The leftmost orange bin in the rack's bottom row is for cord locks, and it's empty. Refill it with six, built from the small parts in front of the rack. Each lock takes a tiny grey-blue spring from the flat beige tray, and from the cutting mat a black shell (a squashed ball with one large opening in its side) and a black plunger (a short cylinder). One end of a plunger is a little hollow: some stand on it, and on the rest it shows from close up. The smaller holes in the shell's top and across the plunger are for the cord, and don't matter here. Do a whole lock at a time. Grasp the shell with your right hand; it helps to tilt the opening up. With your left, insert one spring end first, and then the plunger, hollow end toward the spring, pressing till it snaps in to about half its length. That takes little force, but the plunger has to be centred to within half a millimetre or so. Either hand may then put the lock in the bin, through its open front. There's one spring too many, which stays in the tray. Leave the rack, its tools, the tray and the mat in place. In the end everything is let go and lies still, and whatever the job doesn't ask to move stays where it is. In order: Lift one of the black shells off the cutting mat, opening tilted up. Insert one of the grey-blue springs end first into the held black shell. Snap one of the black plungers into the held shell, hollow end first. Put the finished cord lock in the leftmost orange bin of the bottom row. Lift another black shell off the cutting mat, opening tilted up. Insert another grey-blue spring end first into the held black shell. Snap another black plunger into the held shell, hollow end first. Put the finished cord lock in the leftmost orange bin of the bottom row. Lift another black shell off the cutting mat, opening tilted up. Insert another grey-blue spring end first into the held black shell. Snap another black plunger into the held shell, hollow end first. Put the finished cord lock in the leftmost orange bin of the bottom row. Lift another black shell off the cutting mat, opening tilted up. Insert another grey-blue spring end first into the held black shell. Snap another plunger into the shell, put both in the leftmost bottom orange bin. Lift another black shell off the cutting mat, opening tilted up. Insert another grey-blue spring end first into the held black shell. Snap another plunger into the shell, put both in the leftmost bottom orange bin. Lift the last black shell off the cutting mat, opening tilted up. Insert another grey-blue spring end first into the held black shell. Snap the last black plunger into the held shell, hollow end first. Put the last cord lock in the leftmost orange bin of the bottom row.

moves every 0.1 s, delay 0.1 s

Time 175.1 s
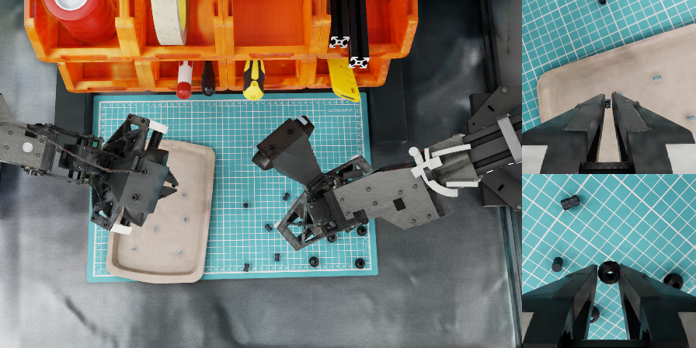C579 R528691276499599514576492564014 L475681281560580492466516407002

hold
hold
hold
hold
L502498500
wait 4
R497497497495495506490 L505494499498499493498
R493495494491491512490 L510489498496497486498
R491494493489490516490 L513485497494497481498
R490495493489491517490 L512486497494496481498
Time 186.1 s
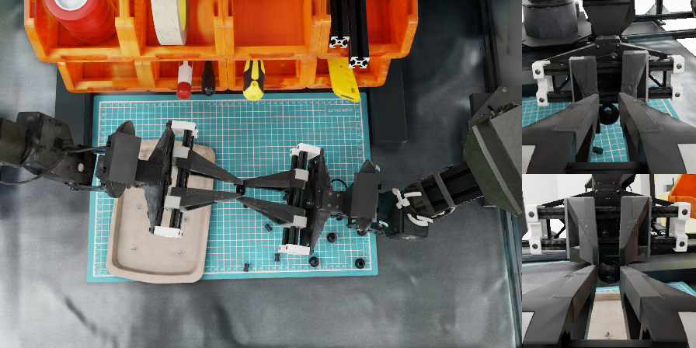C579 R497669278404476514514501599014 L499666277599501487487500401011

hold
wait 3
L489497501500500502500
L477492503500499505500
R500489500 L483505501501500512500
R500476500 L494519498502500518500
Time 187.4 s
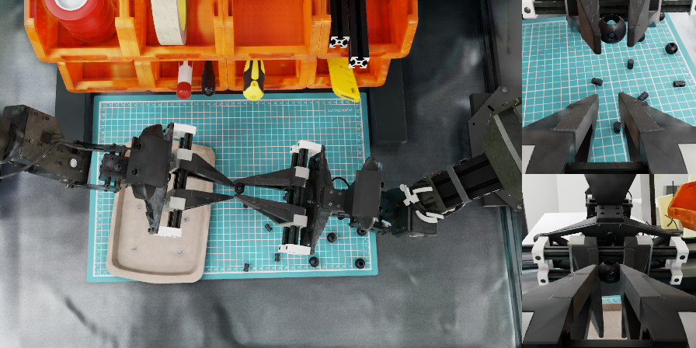C579 R497664278404477514514501599014 L496679278592537489489499401013

R501494501 L504513494502501509500
R501496500 L503511495501502507500
R500498501 L503511495501502507500
L504510495501501507500
L504509496501501506500
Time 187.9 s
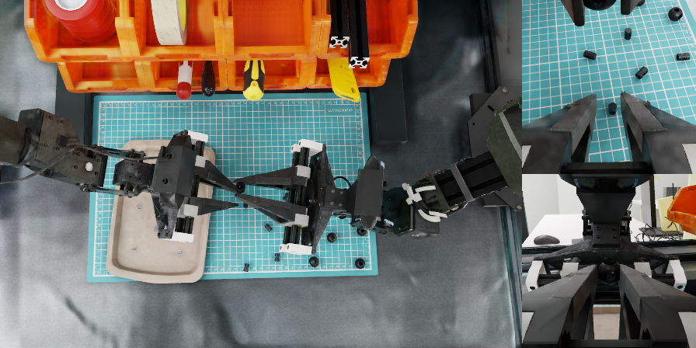C579 R497663278404476514514501599014 L498686277585551489488499401014

L503508496501501505500
L503506496501501504500
L503507496502501505500
L503505496502501504500
L502502495
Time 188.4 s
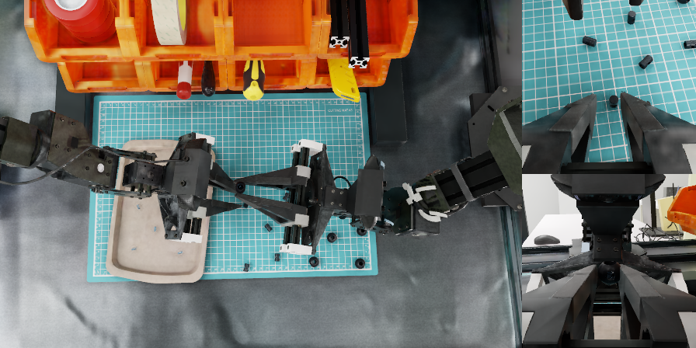C579 R497663278404476513514501599014 L499690277581558490489499401014

L501499495
L501498495
L501498496
L501498496
L502498496
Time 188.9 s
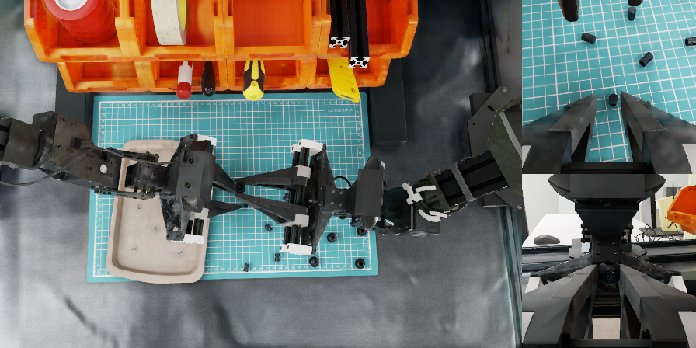C579 R497663278404476513514501599014 L499690277580559490489499401014

L501498497
hold
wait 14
L502504500
L504508500
L504510500
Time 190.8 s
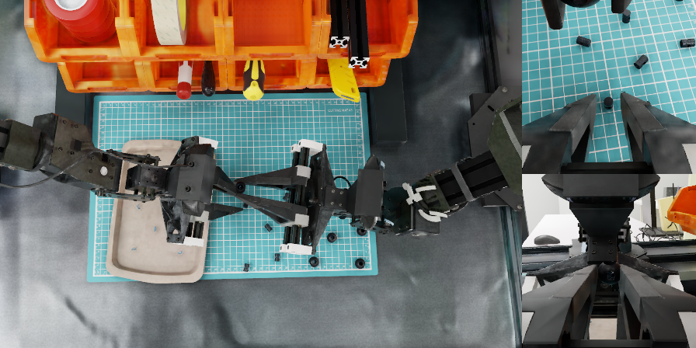C579 R497663278404476513514501599014 L499690276580559490487500401014

L504512499
L503509499
L503508500
L503509499
L503511499
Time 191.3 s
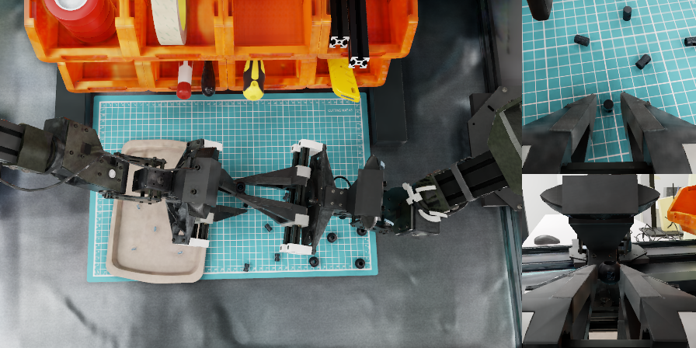C579 R497663278404476513514501599014 L501693276580559490487500401014

L502508499
L501505500
L501503499
L500503499
L500504500
L500504500
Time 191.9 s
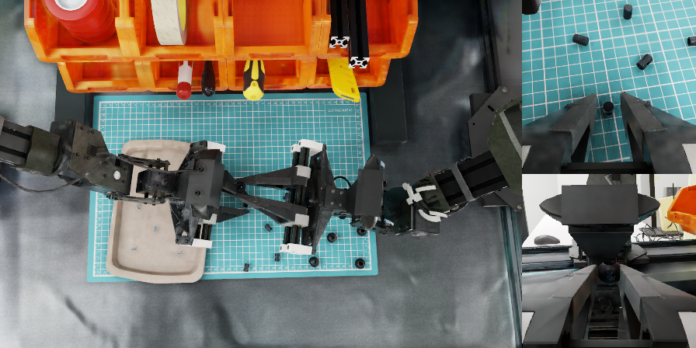C579 R497663278404476513514501599014 L502695275580559490487500401014

hold
hold
hold
hold
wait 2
L499500500500500500485
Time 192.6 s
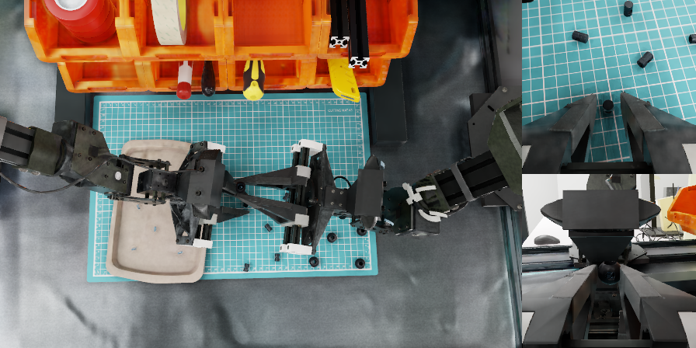C579 R497663278404476513514501599014 L502696275580559490487500401014

L499500500500500500485
L500500499500501500495
L499500500500500500495
L500500501500500500495
hold
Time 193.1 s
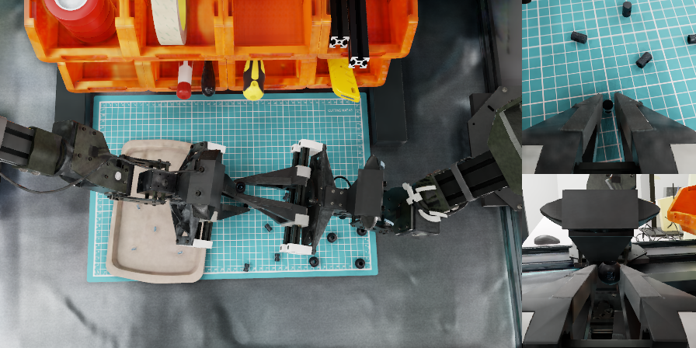C579 R497663278404476513514501599014 L502696275580559489487500401006

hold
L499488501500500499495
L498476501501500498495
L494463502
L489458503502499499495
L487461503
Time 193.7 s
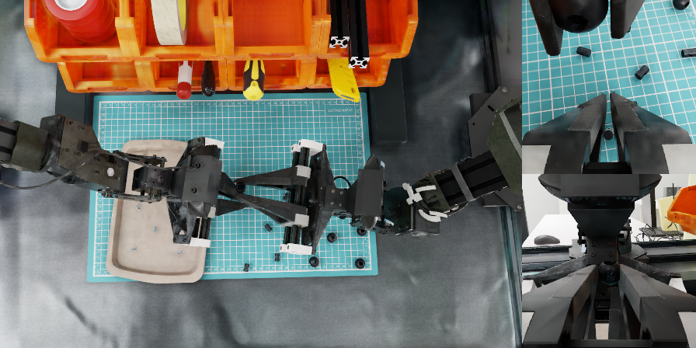C579 R497663278404476513514501599014 L501688276581558490488501401000

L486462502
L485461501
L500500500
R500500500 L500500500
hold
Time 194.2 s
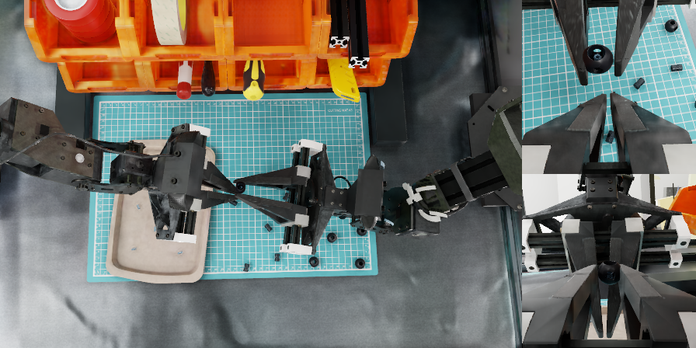C579 R497663278404476513514501599014 L498677277581558491488501401000

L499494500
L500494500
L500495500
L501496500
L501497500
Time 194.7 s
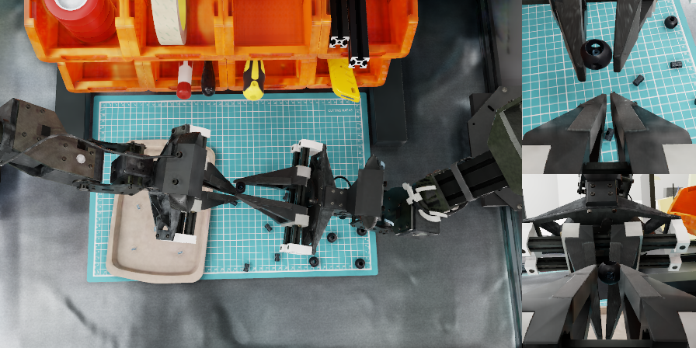C579 R497663278404476513513501599014 L498677277581558491488501401000

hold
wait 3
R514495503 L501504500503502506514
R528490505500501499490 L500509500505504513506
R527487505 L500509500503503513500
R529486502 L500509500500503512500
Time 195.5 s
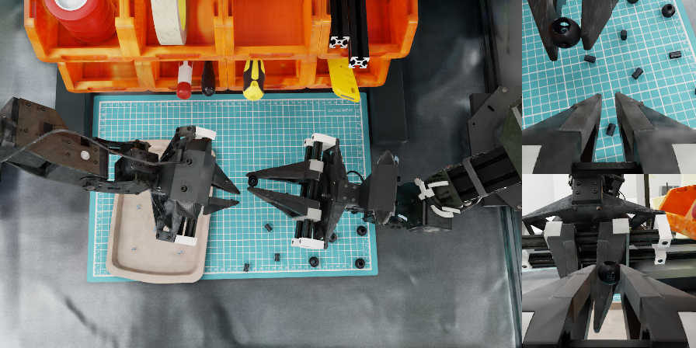C579 R503662280404477515515500599014 L498677276576564490483505402005

R520491500 L500510502502500511505
R524490502 L500514503504502514505
R522491501500500499490 L500514503506503513500
R529488502 L500514503506505515500
R533487503 L500516502505506517500
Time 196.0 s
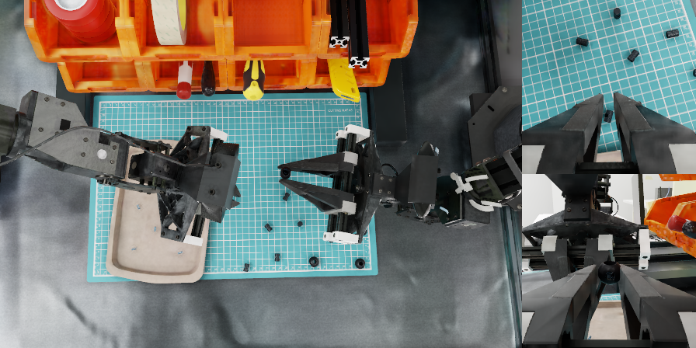C579 R513657282404477515515501599014 L498679276563577489477504403005

R528490503 L500514502503504515500
R527491503500499501490 L500513503502503514506
R526492503 L500512503503503513506
R524493502 L500512502503503512500
R520494501499498500490 L500511502503503511500
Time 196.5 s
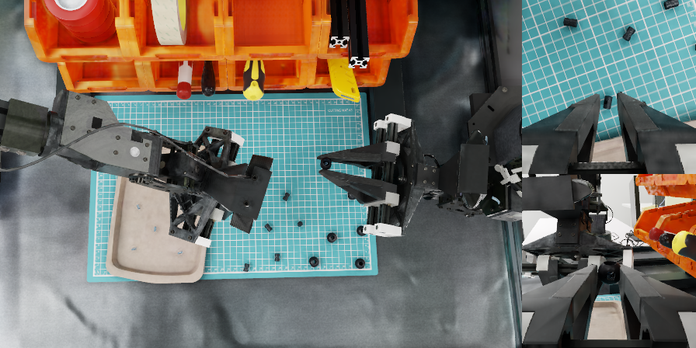C579 R525651284404476515515501599014 L498683275545588489469504405010

R513497500 L499509502502502507500
R506500500 L500511502503503511500
R502502499 L499514502505505517500
R501503499 L499512502504504514500
R501503498 L499511501504504513505
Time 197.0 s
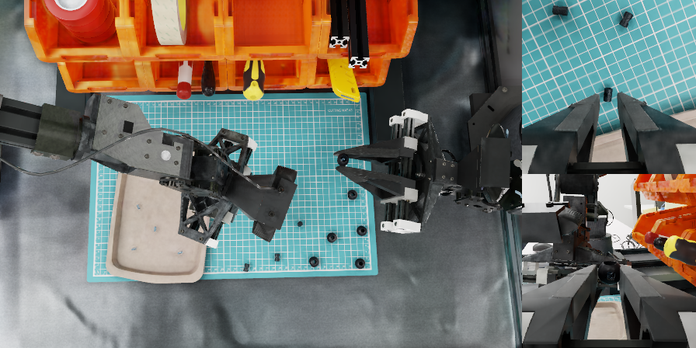C579 R529650284404476514514502599014 L498686276529595491462503407010

R501503499 L500511501505505514505
R501503498 L499511500505505514500
R500503499 L498512499506504515500
R500502499 L498511498506505516500
R500502500 L498510498506505515500
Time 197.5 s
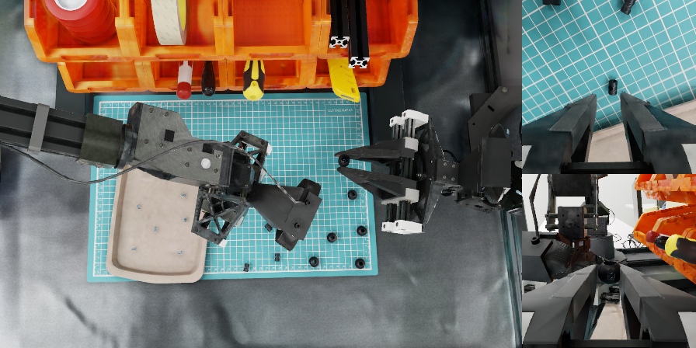C579 R529650284404476514514502599014 L498689277509600497456501410014

R500502499 L498507498503503509500
R500502499 L498505499502501504500
L499504500
L499504499
L499503499
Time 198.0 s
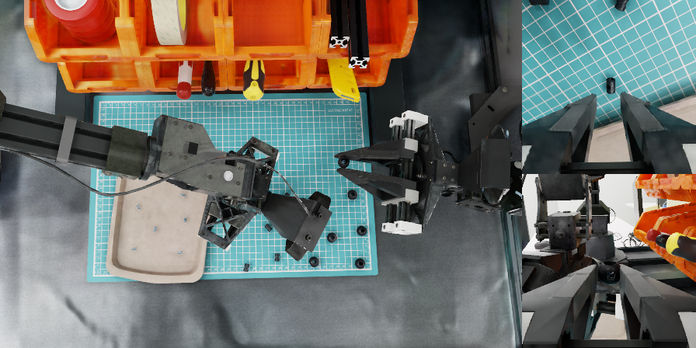C579 R529650284404476514514502599014 L498690276500600501452501412014

L499503499
L499502499
hold
hold
hold
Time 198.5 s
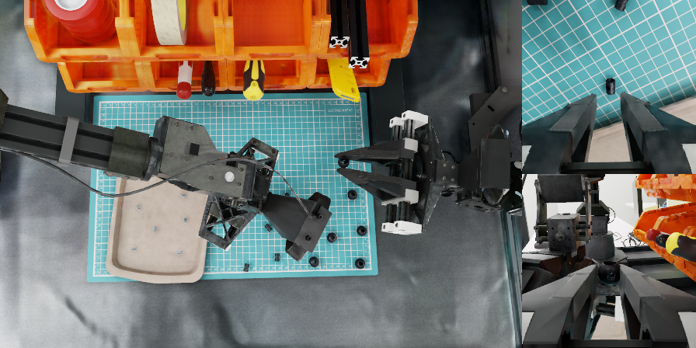C579 R529650284404476514514502599014 L497691276499600501452501412014

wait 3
R515499503 L500501498500491500500
R529499506 L500501497499483500500
R524499504 L499500496499480500500
R512497503 L500499495499479500500
R503497503 L500500495499479500500
R501497503 L500500494500479500500
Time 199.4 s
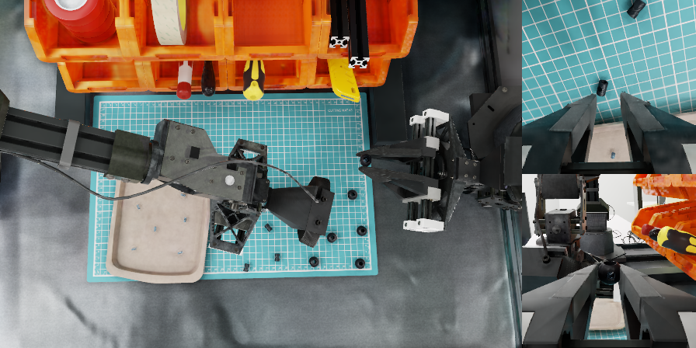C579 R536651284404477513513501599014 L497691275499600500478500402014

R501497502 L500500495500479499500
R501498502 L499500495500479499500
R500498501 L499500496500479500500
L499500496500479500500
L499499496500479500500
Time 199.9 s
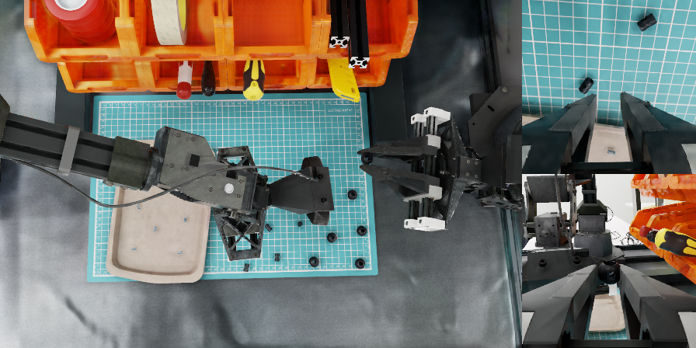C579 R537650285404476513513502599014 L497691273499600500514501401014

L499501496500479500500
L499501496500479500500
L499500496500479499500
L499500496499479499500
L499500496499479500500
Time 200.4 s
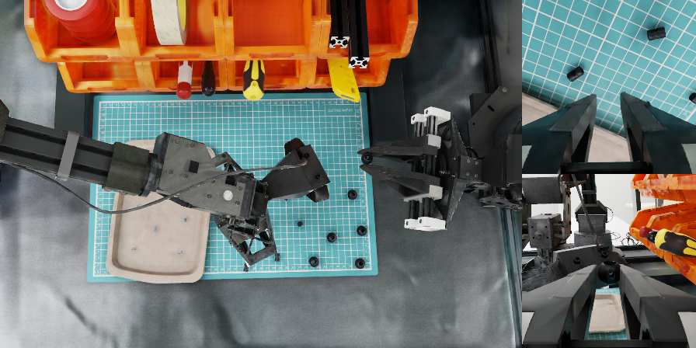C579 R537650285404476513513502599014 L497692271500600500548500412014

L498500496500479500500
L498500496500479500500
L498500494500479500500
L498501494500479500500
L498501494500479500500
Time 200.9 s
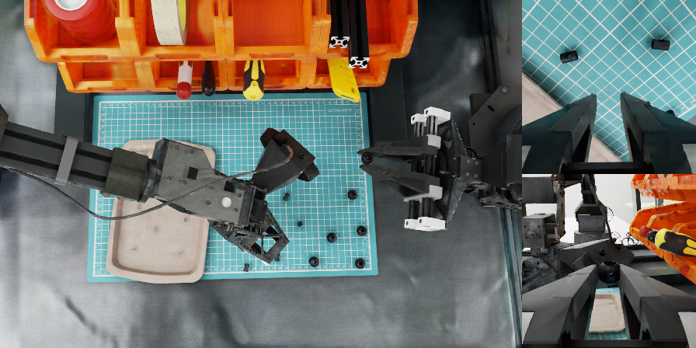C579 R537650285404476513513502599014 L497692268500600500576500434014

L498501494500479500500
L498501493500479500500
L498501493500479500500
L499502494500479500500
L498502493500480500500
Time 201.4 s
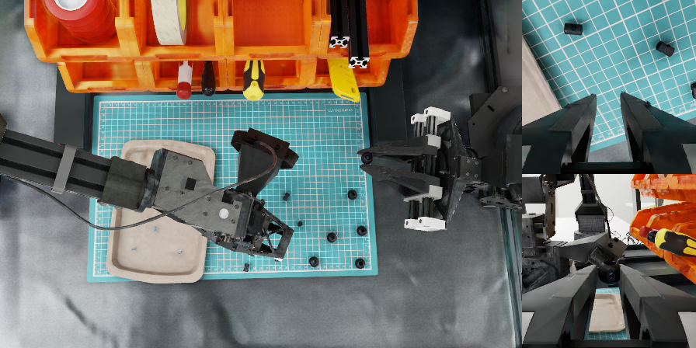C579 R537650285404476513513502599014 L496692265500600500594500465014

L499502494500479500500
L500501493500479499500
L499501494500479499500
L499501493500480499500
L498501493499479500500
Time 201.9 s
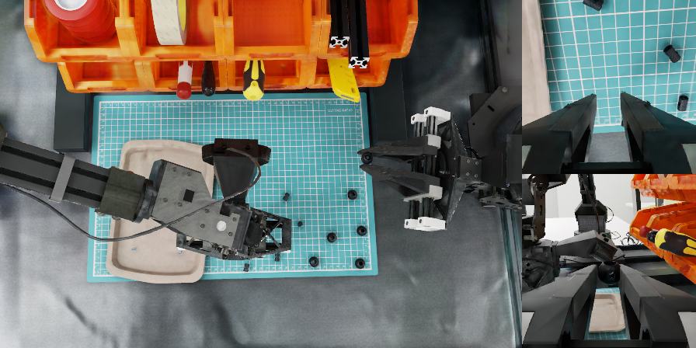C579 R537650285404476513513502599014 L497692262501600500600499500014

L498501493499479500500
L497501496499479500500
L497502499500479501500
L497502505500479501500
L496501510500479501500
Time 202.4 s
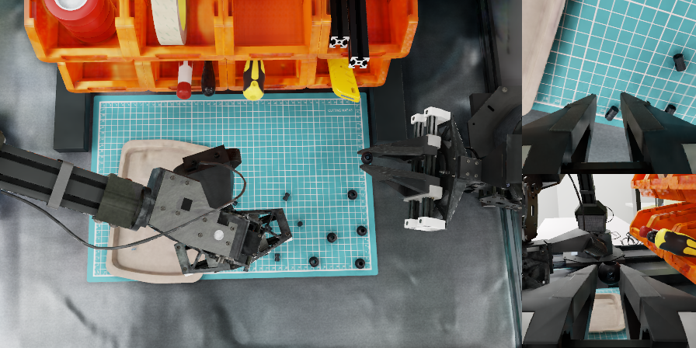C579 R537650285404476513513502599014 L497692259502600499594498535014

L495502517500479502500
L495502523500478502500
L496500528500477502500
L496498528500477501500
L496496519500486500500
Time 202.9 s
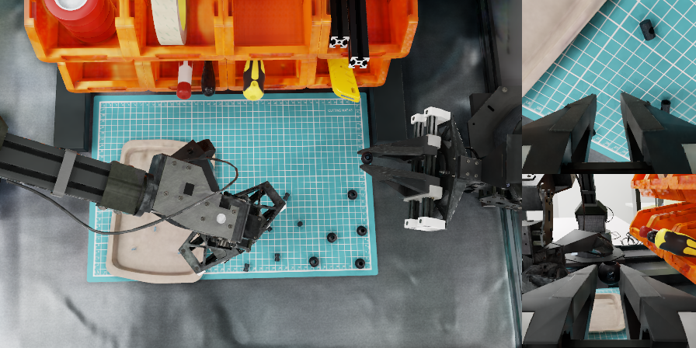C579 R537650285404476513513502599014 L496694265500600500577500564014

L497495517500488500500
L497494517500487500500
L496494518500486500500
L496495515500491500500
L497495512500492500500
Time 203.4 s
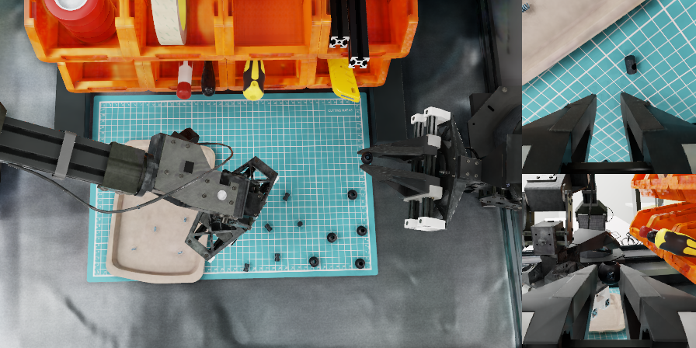C579 R537650285404476513513502599014 L496694271499600500562500578014

L496495511500492500500
L496495513500491500500
L496495514500491500500
L497495514500490500500
L497495511500493500500
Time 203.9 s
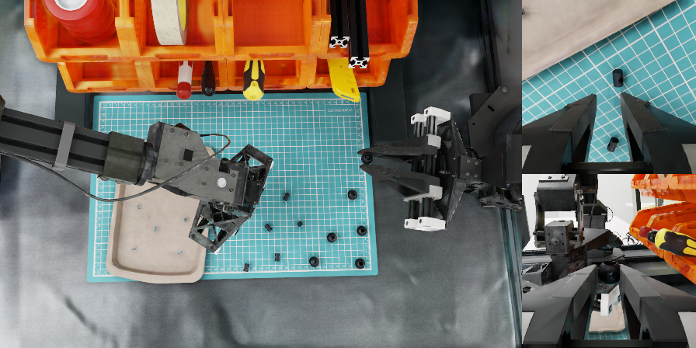C579 R537650285404476513513502599014 L495694275499600500552501585014

L496495508500496500500
L496495505
L497495504
L497496504
L497496504
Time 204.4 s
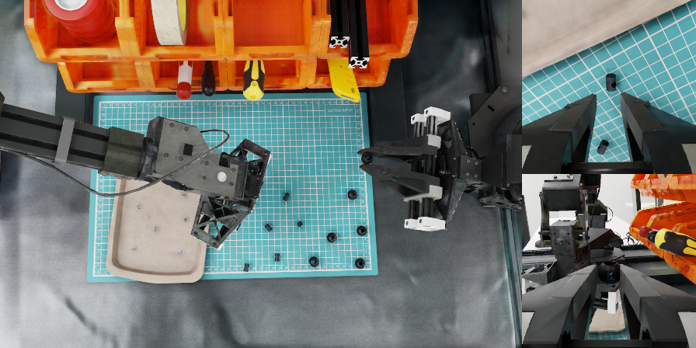C579 R537650285404476513513502599014 L495694276499600500548501588014

L497496504
L498497503
L498499502
hold
hold
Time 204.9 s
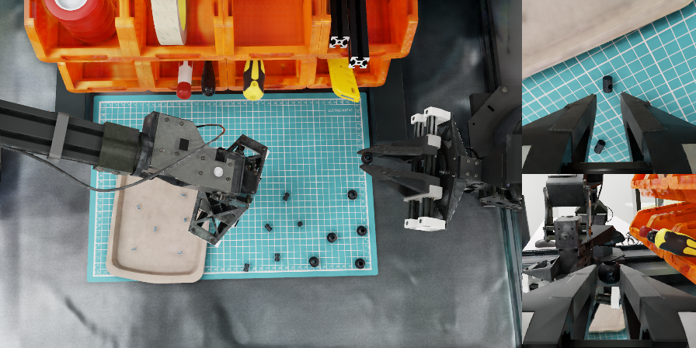C579 R537650285404476513513502599014 L495693277499600500548500588014

hold
L499505501
L498509501
L497511502
L497512503
L498509503
L499509502
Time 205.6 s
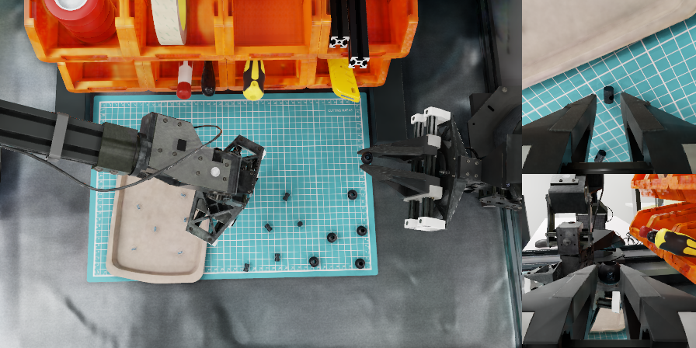C579 R537650285404476513513502599014 L494695277500600500547500588014

L500511501
L499513501
L499513502
L498512501
L498511501
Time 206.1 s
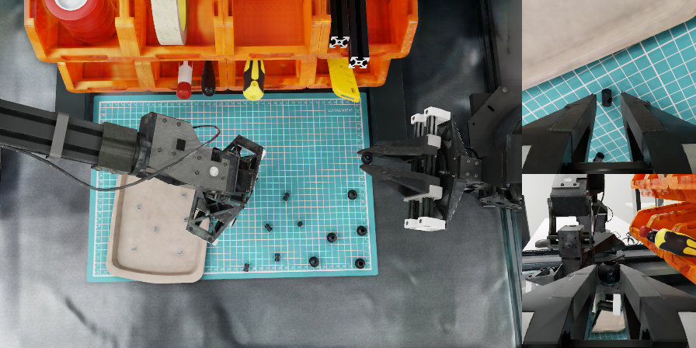C579 R537650285404476513513502599014 L494696278501600500547500588014

L498510501
L498510501
L498507501
L500504501
L500502501
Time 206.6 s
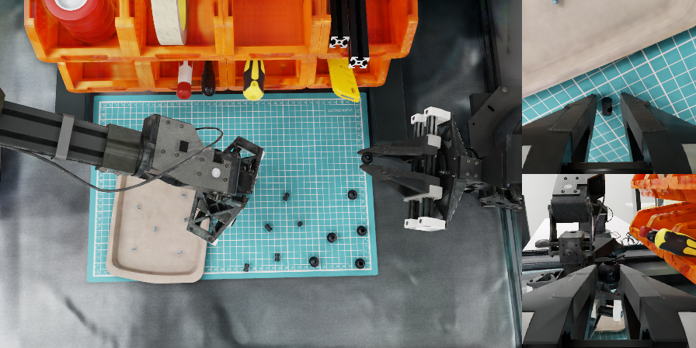C579 R537650285404476513513502599014 L493698278500600500547500588014

hold
hold
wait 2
L500500499500500500485
L500500499500500500485
L500500500500499500495
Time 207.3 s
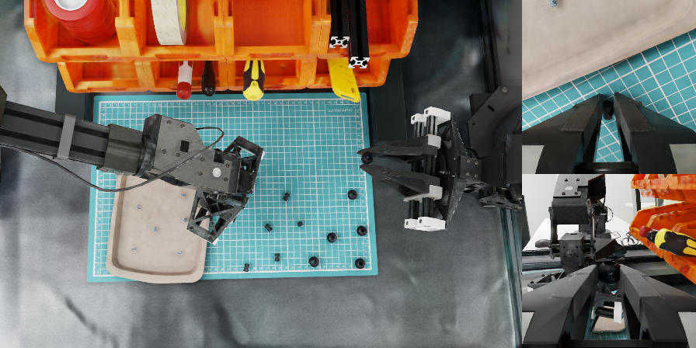C579 R537650285404476513513502599014 L493699278499600500547500588005

L500500500500499500495
L499500499500500500495
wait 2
L501493494500507496495
L501486487500514491495
L501481482499518488495
L502476478499520486495
L502477480500520486495
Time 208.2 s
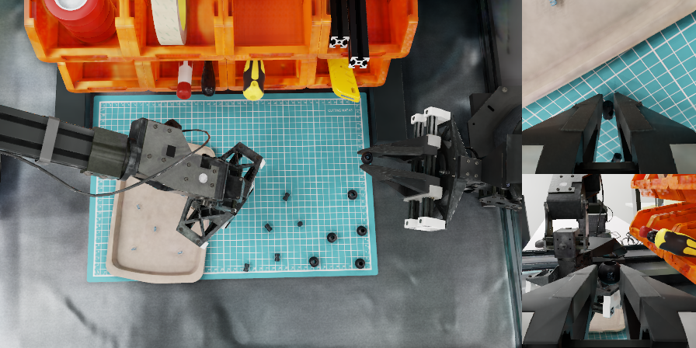C579 R537650285404476513513502599014 L493697275508600499560496580005

L502481482500520487495
L502483484501520487495
L502483484501520486495
L501484485502520486495
L501484484502520486495
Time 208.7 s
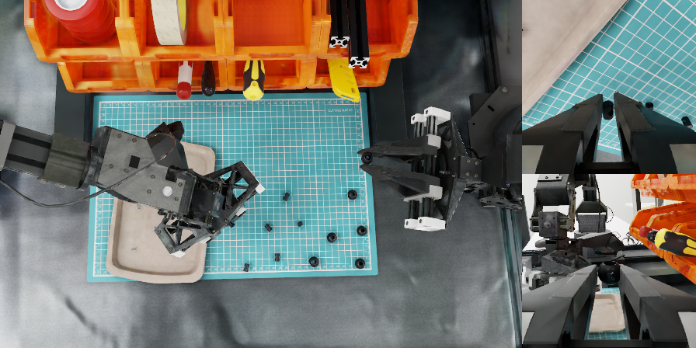C579 R537650285404476513513502599014 L493691269525597495579483558005

L501484484503520486495
L501484484503520486495
L501484484504520486495
L501484484504519486495
L502484486505519486495
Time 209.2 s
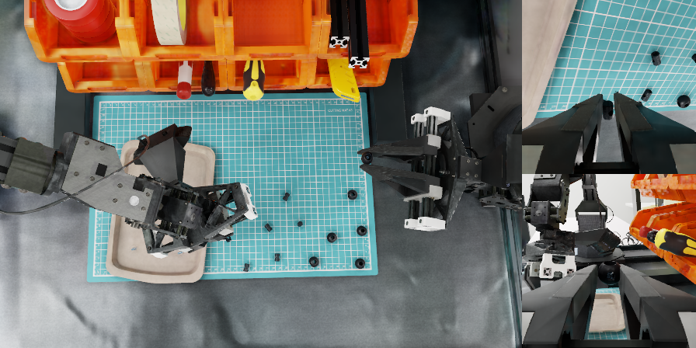C579 R537650285404476513513502599014 L493687264540591490588465532005

L501485488505518486495
L501487491503512489495
L501487494503511489495
L501487496505513488495
L501487496505512489495
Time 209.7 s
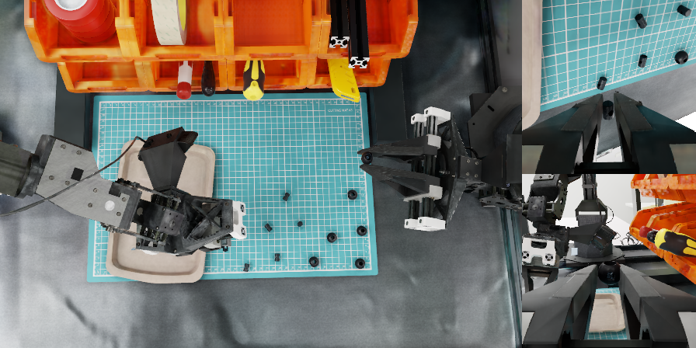C579 R537650285404476513513502599014 L493684261551585486586450510005

L500488497505511490495
L501487498506512488495
L501487499506511489495
L501489498503507492495
L501492498501504496495
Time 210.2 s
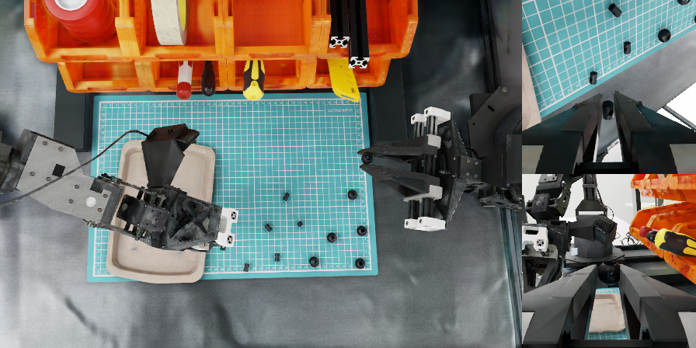C579 R537650285404476513513502599014 L493681261560578484578438493005

L501494498501502497495
L501494498
L501495498
L501495497
L501495497
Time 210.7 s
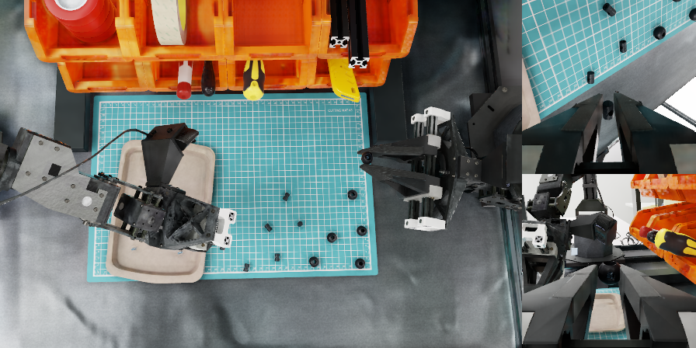C579 R537650285404476513513502599014 L493680261562577484577437491005

L501497498
hold
hold
hold
hold
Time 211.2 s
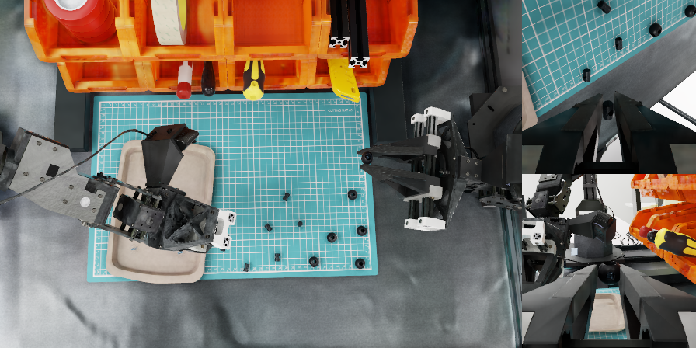C579 R537650285404476513513502599014 L493680261562576483576436490005

L500496502503505495495
L500492503507510490495
L499490505510513486495
L499490506511513485495
L499490509510513486495
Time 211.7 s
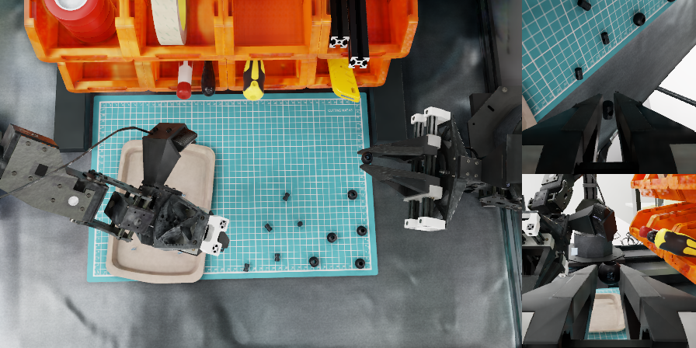C579 R537650285404476513513502599014 L493677260568571481568430478005

L499495508509506490495
L499494507509505489495
L499493507510505488495
L499491507510505486495
L499491507511507486495
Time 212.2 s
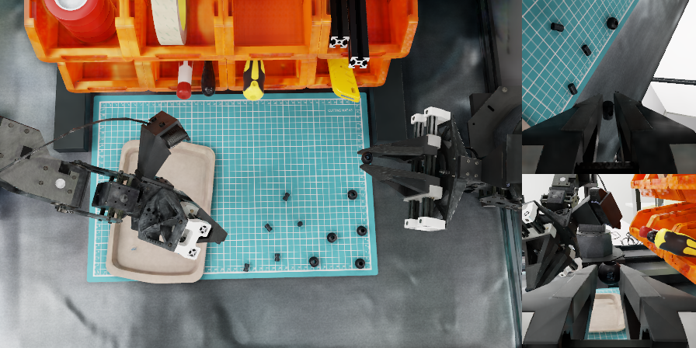C579 R537650285404476513513502599014 L493673263577560479547424456005

L499490507513508485495
L498490508515508485495
L498490512516507485495
L499490516516505485495
L499490518516504485495
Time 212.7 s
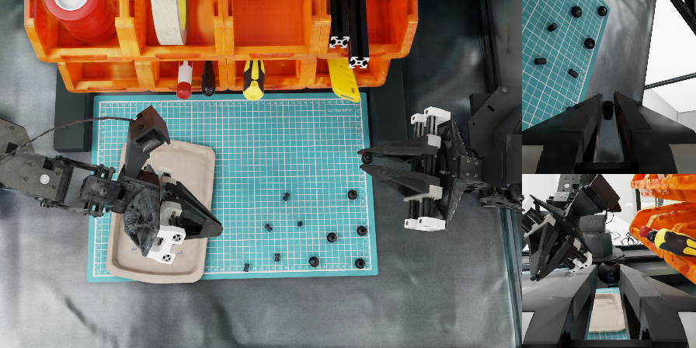C579 R537650285404476513513502599014 L492668265588544479520428434005

R486506498500501500490 L499492516514503487495
R473511495500502500490 L499493514513502489495
R463514494499503500490 L499495514512501490495
R460515492498502501490 L499495513512501490495
R460515492498501502490 L499495514512500491495
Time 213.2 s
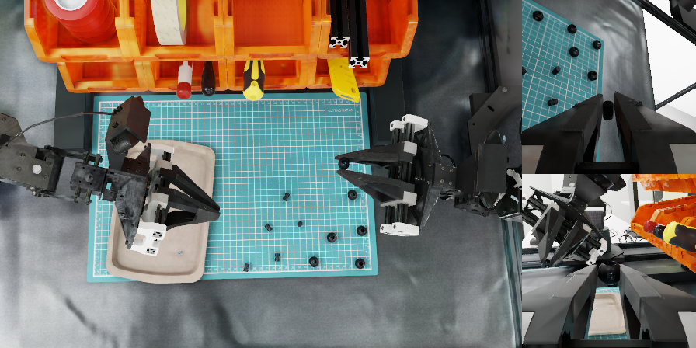C579 R528654283404477516516501599014 L492663270594530481503441419005

R460515492498501502490 L499495514512500491495
R459515492498500502490 L499496513512500491495
R459514491497500503490 L499496514513499491495
R460514492497499503490 L499497514513499492495
R462513491497499503490 L501501512512499493495
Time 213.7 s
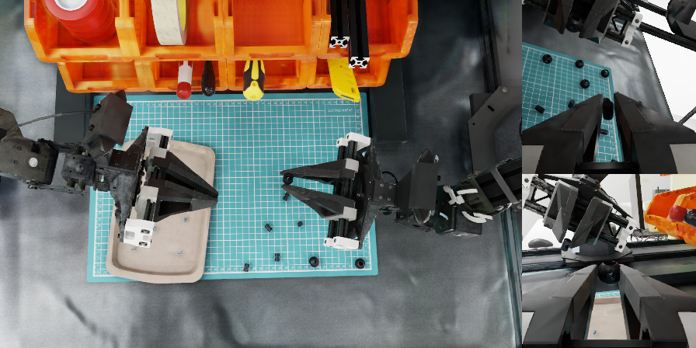C579 R511661280405475517517504599014 L491659274597518484493457410005

R465510493498499503490 L503503510511499494495
R470508494498498503490 L503506508509499496495
R475506496498499503490 L502507506507499497495
R480504497498499503490 L502507506506499498495
R486501497499499503490 L501508506504499499495
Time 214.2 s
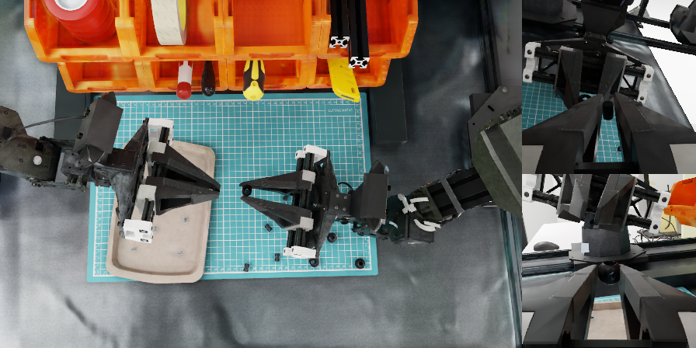C579 R499666277405473516515506599014 L492657275598510485489471405005

R492498498 L505509505508499498495
R495496500 L508509505512499496495
R496495500 L509509505513499494495
R497495500 L511505503511499493495
R497496500 L512505503511499493495
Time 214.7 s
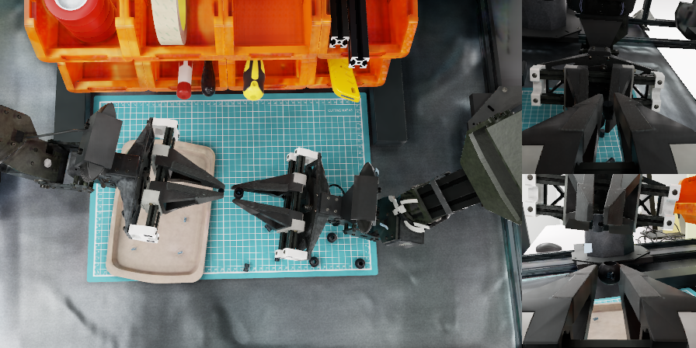C579 R497667277405472515514507599014 L494658276599505485486486402005

R497495500 L512505504512498493495
R498496500 L509505504509498495495
R499497500 L506504504504499498495
L504505504
L504504505
